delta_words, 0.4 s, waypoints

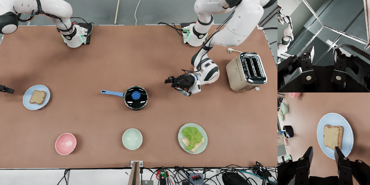R -859 891 314, 74 66 -13, -65 75 9, 50. L 173 724 303, -83 -47 -31, 54 -54 -64, 50. Camera 1035, 0 95 32, 100 0 0

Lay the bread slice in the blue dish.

R left 5 down 7 away 4 tipaway 2 ccw 1 tipleft 1 close 1 L right 0
